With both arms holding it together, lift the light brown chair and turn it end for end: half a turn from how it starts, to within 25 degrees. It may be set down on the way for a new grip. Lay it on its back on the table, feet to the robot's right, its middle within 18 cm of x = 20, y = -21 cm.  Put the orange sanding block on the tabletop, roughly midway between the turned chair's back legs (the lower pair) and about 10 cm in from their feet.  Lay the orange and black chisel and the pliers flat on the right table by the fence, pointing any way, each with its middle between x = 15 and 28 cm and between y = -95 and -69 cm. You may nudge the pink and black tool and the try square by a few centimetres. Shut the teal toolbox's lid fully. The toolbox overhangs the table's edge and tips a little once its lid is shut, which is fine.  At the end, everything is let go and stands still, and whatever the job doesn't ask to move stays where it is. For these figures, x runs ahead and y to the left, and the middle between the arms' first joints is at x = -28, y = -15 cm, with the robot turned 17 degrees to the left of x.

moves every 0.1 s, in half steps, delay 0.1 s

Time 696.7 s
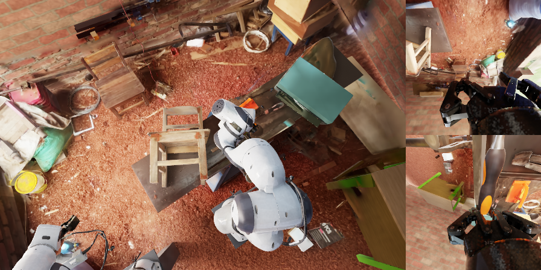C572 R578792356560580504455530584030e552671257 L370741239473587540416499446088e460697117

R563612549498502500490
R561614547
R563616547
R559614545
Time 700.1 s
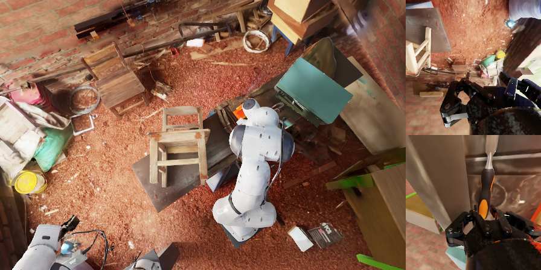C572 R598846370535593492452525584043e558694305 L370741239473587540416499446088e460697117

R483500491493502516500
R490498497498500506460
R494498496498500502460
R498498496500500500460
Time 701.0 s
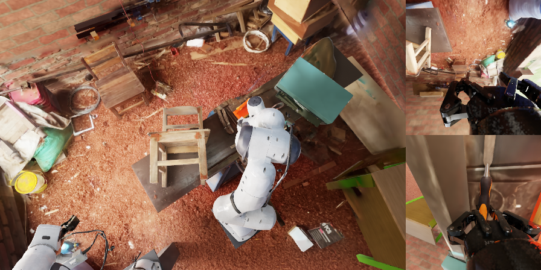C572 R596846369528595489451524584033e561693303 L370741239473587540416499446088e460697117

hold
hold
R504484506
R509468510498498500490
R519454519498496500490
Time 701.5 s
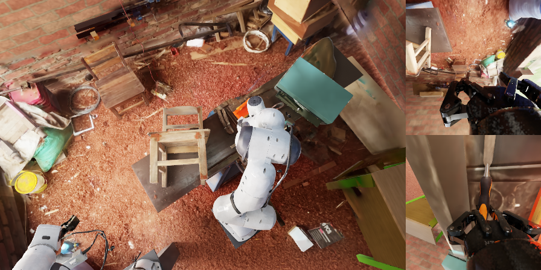C572 R596843370529595489450524583033e562692302 L370741239473587540416499446088e460697117

R527454525498496500490
R548470535498494500490
R562484543496494500490
R573498550496494498490
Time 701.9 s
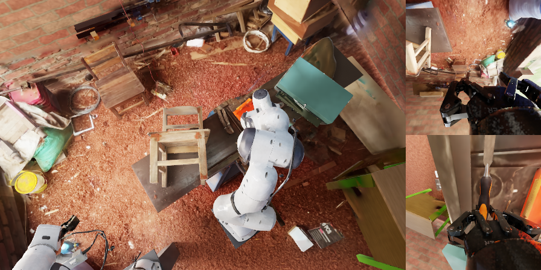C572 R608835378530595490447526581033e565693302 L370741239473587540416499446088e460697117

R573504550496492498490
R569506546498492500490
R569506544498494500490
R554516533
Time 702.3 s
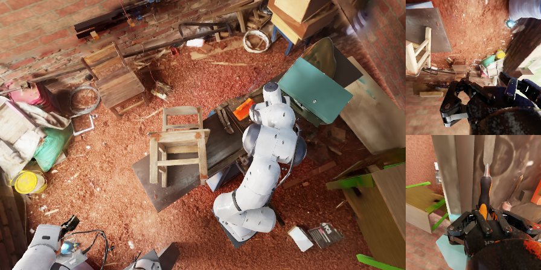C572 R622836386532594490443527578033e569699306 L370741239473587540416499446088e460697117

R536528526498496500490
R523536515
R523538513
R519530509
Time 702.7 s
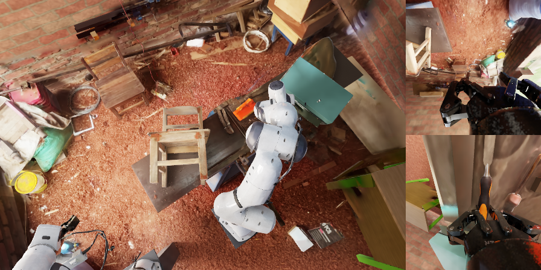C572 R628842389532594490442528576033e573706310 L370741239473587540416499446088e460697117

R513524509
R506510506500498500514
R504504502500498500510
R502502500500500500510
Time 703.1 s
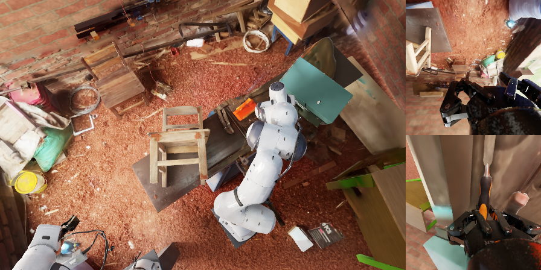C572 R629845390532594490441528576039e574709312 L370741239473587540416499446088e460697117

hold
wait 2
R498492500
R496480502
R488454501
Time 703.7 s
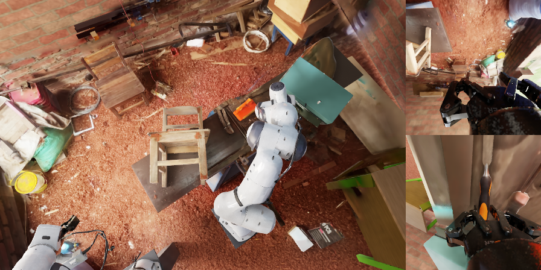C572 R629843391532594490442528576043e574707310 L370741239473587540416499446088e460697117

R480438497
R464414494500498500500
R451402491500496500500
R429396482500494500508
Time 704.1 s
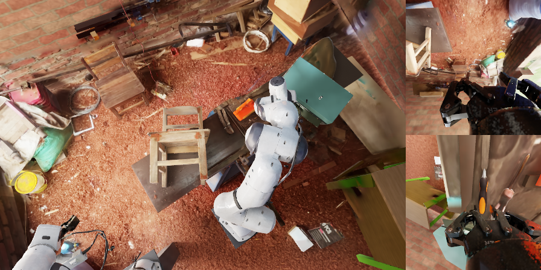C572 R623826391533594491440528575043e569697304 L370741239473587540416499446088e460697117

R417398477500492502508
R404408471502490502512
R402414467502490500506
R394428462504488500510 L509504516494498502500
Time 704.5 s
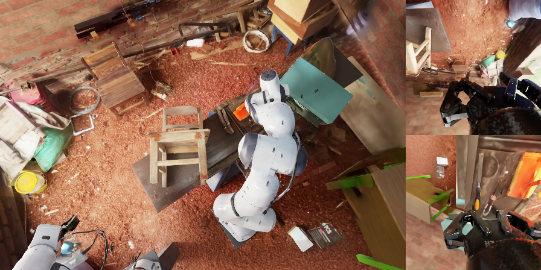C572 R603806386533594495435527571058e560683289 L370741239473587540416499446088e460696119

R390434462504488498506 L518508533488498505500
R387440458504486498512 L533514560472494508500
R387442458502486498507 L542516576463492510500
R387446454504486500511 L561518593451494511495
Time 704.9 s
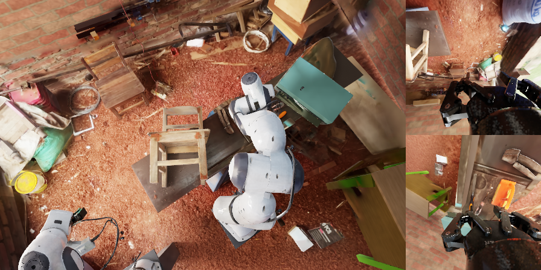C572 R576790377535594502427525563070e551673270 L379745252466592519418481446088e455685134

R385450452504486502505 L572520600446496509495
R387452448504484502500 L580518600446500497492
R387450446504482504500 L582518602449504487500
R390448440506478508500 L579516592452506471495
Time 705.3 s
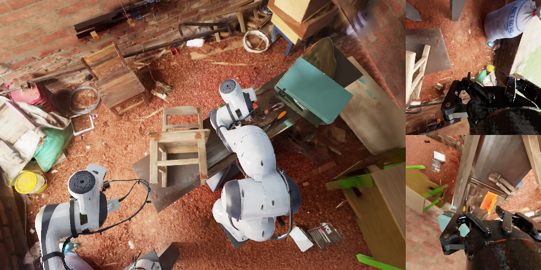C572 R554781369533594510420523555075e546670253 L395750270469594487416466457079e444673163

R394448432507476510500 L583516589456508462500
R398448428507472512500 L589520587464512460500
R396450430507470512500 L597522589470514464500
R398458428505466514500 L605528584478516471500
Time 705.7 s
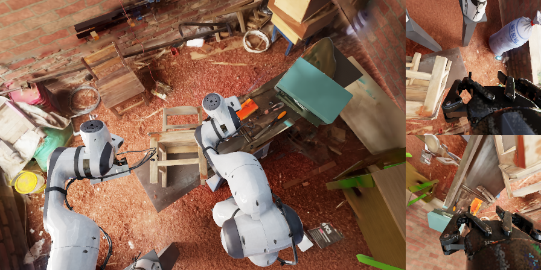C572 R531769355522595521408513538075e547671231 L415757288493592462405482474077e427674196

R396466424501462514500 L601530584485518477500
R405484415497460514500 L597534579491518482500
R415498411495460514500 L594532575493518484500
R437518421497468512500 L576530566495516488500
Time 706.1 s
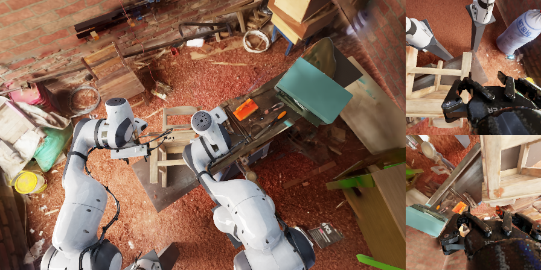C572 R510765337506597524400504509075e556676216 L436765305501589455401495489077e422685218

R454526436497474510500 L561526557496514492500
R478526461498486506500 L534518540498508496500
R491520476498494504500 L522512527500504498500
R499510490 L505504512
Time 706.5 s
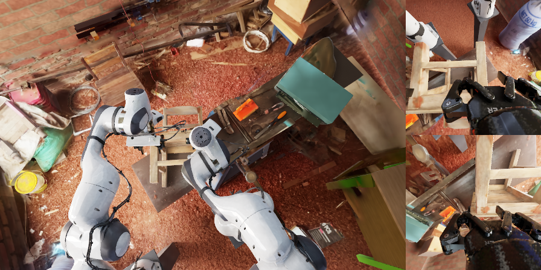C572 R504770327499597523400500496075e563679210 L446770314502589454400499495077e423695230

R498504496
hold
hold
R498512502 L498514506
R496526504 L497528512
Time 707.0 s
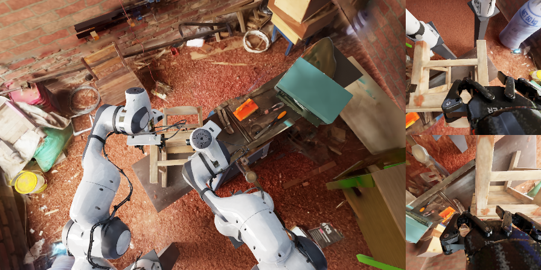C572 R504770327499597523400500496075e563679211 L446771314501589454400499496077e423697232

R496548508 L497548520500500500494
R497558510 L495554524500498500494
R499556510502500500488 L497552524500498500487
R498552508502500500488 L499548522500500500492
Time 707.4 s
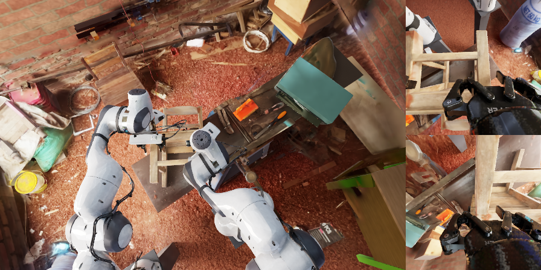C572 R503781328498597523400499496072e560676216 L445781319502588453400500495070e423701235

R500536504502500500460 L501534516500500500460
R500524504500500498460 L501522510500500500460
R502508504500500498460 L498508506500500500460
R500502502500500500460 L498502502500500500460
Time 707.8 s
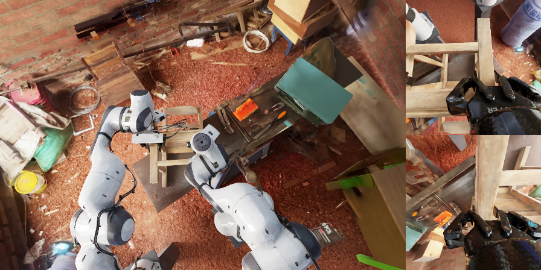C572 R503787329498597523400499496044e558675219 L445787321502588453400500495040e423705238

R500500502502500500460 L498500502500500500460
R498500500502500500461 L498500500500500500462
R498500500502500500461 L498500500500500500462
R498500500500500500461 L498500500500500500462
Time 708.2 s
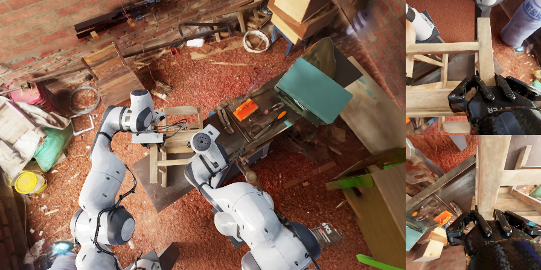C572 R503787329498597523400499496039e558675220 L445787321502588453400500495038e423705238

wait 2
R498494500 L498494500
R496488500 L496488500
R494472500 L494474498
R492458500 L492460498
R492440502 L492440498
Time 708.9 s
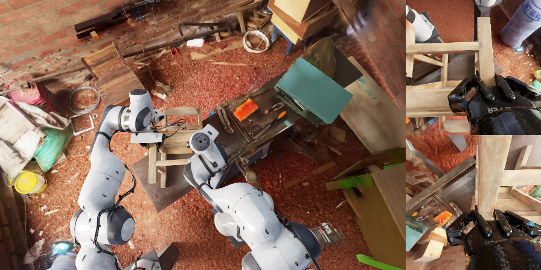C572 R502784328498597523400499496039e559675218 L444784321502588453400500496038e423704238

R492432500 L492432496
R492428498500498500490 L494430492500496500490
R494430496500496500490 L493432488
R496442496 L497444486502494502490
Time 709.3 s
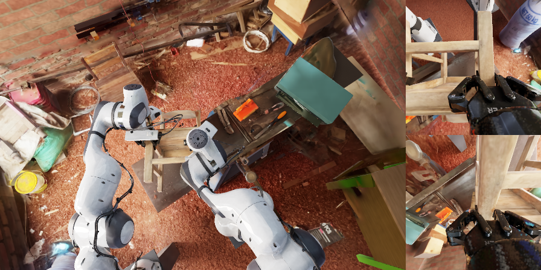C572 R500770327498597523400499494039e562678214 L442770319503588453400500494038e424701235

R498452498500496500490 L499454488
R502472500 L502474492
R502484502 L504488498
R504492502 L504494500
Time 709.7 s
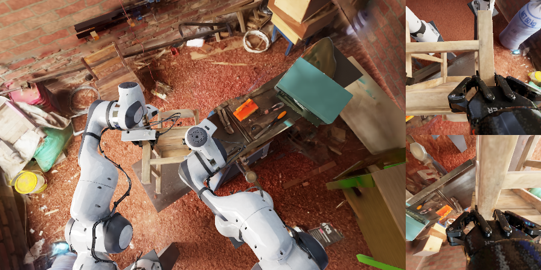C572 R499767327498597523400499493039e564679212 L442766318503588453400500493038e424699234

R502490504 L502492500
R502488504 L502492500
R502488504 L502492500
R502490502 L502494500
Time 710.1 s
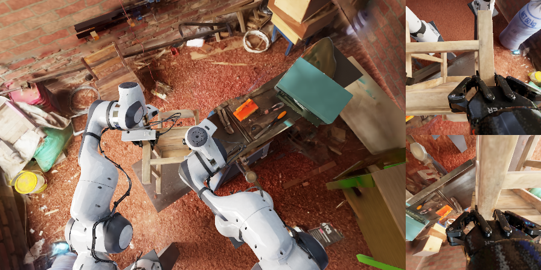C572 R499766327498597523400499493039e564679212 L442765318503589454400499493038e424699234

R502494502
hold
R498478496502496500490 L499480488500496500490
R496458492502494500490 L499460478500492500490
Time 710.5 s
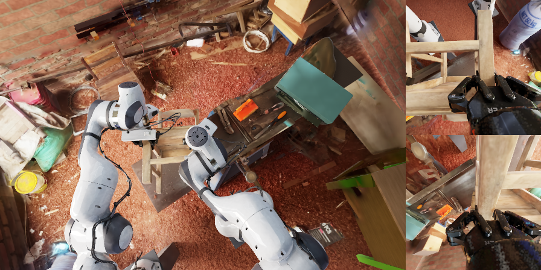C572 R499763327498597524400500491039e566680211 L442763316504589454400499491038e423695230

R495444480500486500490 L501446450500484500490
R495446476498478500490 L506448432500478500490
R497466476498470500490 L517468415500470500490
R497480480498464500490 L523480411500466500490
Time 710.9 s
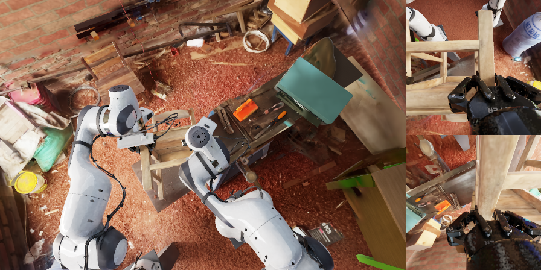C572 R499753323493597523404500473039e572682210 L444753302512588454404499472039e424684216

R497492490500458500490 L535494412502460498490
R496494496500456500490 L541498416502456498490
R490498505500454502490 L544500427502454500490
R484500509498456502490 L544500435502454500490
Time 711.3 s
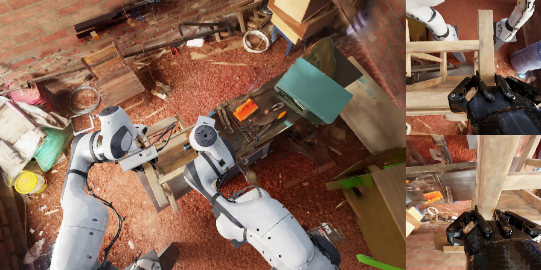C572 R498752322487597520416500446039e577683212 L452751286524588459416498446039e429674197

R479500515500456500490 L545502449504454500490
R475498515500454500490 L546502455504454500490
R471500516500454500490 L548502461502454500490
R469502516498456500490e493480546 L550502467502454498490
